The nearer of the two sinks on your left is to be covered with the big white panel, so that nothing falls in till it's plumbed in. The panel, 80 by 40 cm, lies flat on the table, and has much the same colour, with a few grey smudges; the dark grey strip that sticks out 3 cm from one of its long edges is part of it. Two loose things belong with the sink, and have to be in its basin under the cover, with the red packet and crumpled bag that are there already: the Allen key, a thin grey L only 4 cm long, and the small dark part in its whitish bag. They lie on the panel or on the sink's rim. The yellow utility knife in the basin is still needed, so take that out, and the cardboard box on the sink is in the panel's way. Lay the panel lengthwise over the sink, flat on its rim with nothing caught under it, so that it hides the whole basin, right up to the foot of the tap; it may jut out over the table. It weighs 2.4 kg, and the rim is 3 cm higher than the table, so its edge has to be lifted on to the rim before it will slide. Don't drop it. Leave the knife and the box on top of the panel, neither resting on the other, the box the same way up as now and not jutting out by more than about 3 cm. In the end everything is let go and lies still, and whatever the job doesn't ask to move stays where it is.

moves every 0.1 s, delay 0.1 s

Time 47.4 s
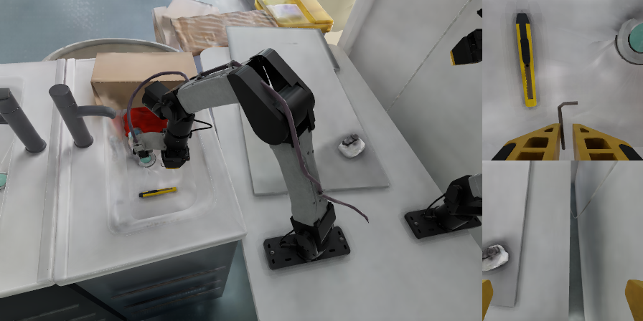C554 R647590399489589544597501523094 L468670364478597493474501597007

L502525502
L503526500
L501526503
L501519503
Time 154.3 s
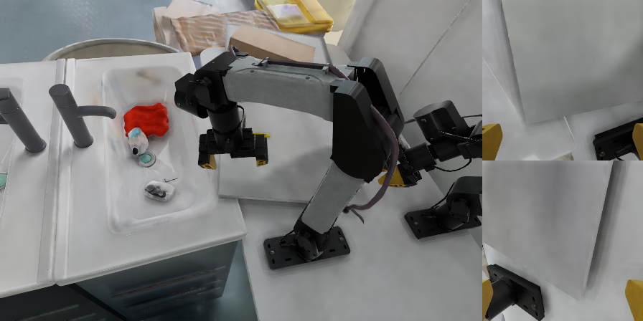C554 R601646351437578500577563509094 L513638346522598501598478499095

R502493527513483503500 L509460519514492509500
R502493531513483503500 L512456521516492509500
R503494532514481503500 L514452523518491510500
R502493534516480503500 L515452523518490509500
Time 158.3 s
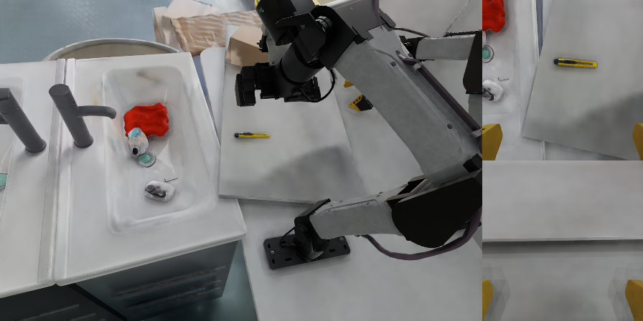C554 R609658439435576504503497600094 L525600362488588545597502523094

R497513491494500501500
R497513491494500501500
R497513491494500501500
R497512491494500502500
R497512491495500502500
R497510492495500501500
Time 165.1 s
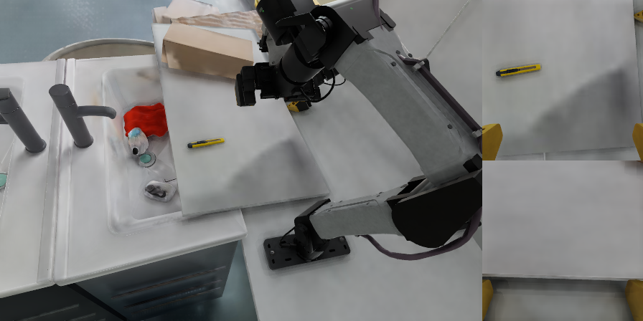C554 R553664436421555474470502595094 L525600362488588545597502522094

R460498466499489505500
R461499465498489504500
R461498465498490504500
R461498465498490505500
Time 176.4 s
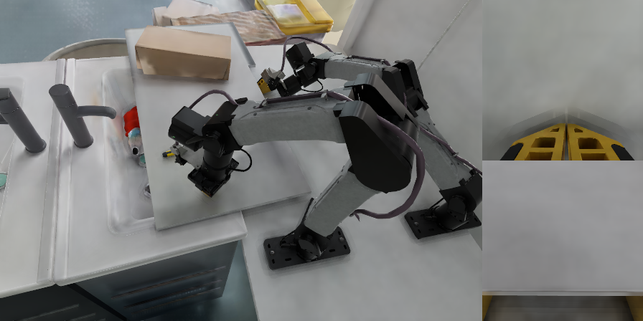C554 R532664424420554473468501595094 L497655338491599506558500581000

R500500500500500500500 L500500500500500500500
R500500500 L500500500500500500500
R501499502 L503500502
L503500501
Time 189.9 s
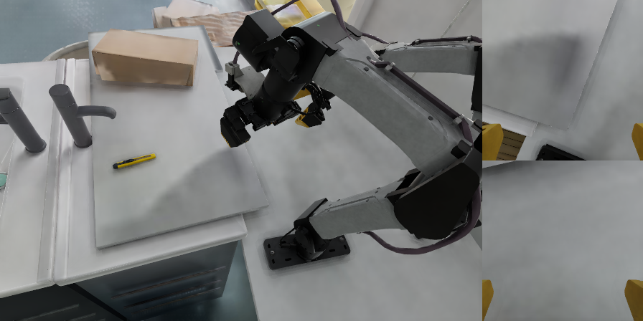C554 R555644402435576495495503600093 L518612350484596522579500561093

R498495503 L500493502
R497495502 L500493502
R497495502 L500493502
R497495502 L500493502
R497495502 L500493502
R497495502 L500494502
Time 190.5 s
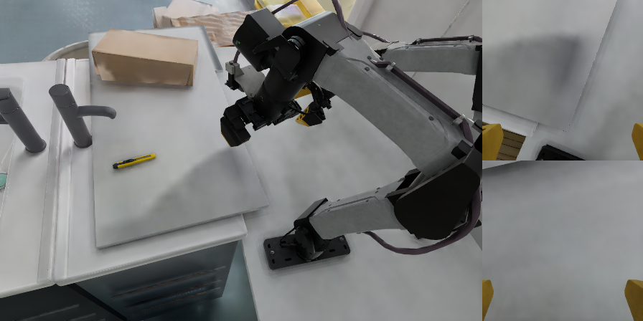C554 R555644402435576495495502600093 L518611350483596522579500561093

R497495502 L501496501
R498497501
hold
hold
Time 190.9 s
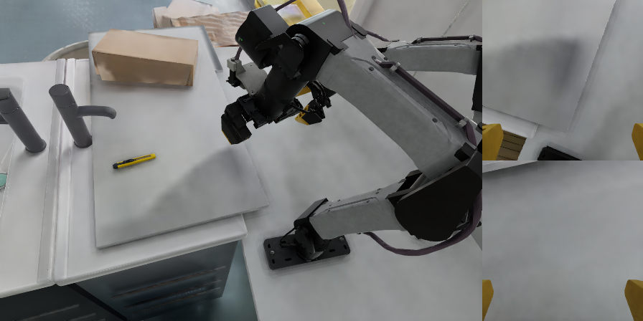C554 R554643403435576496495502600093 L518610351482596524580500560093

hold
hold
hold
hold
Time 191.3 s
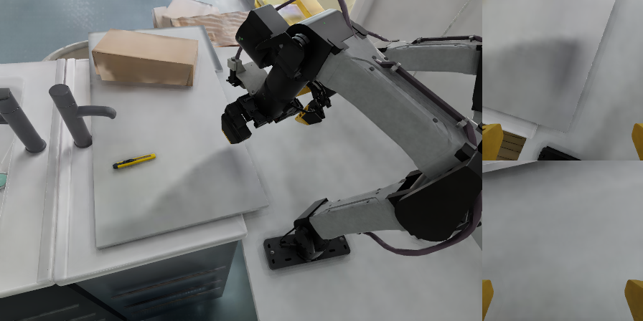C554 R554643403435576496495502600093 L518610351482595524580500560093

hold
hold
hold
hold
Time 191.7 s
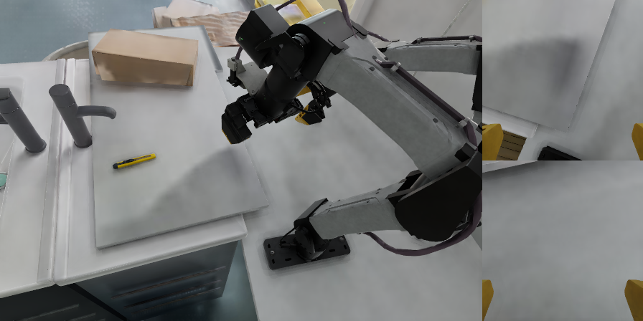C554 R554643403435576496495501600093 L518610351482595524580500560093

hold
hold
hold
hold
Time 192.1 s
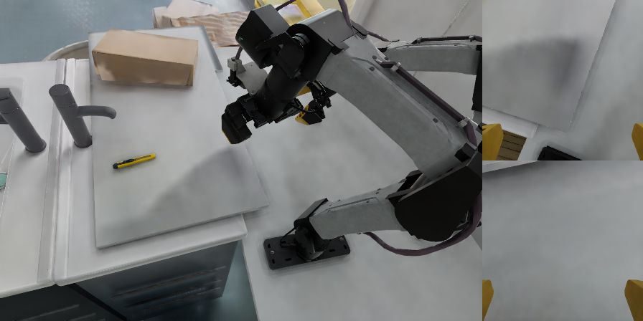C554 R554643403435576496495501600093 L518610351482595524580500560093

done
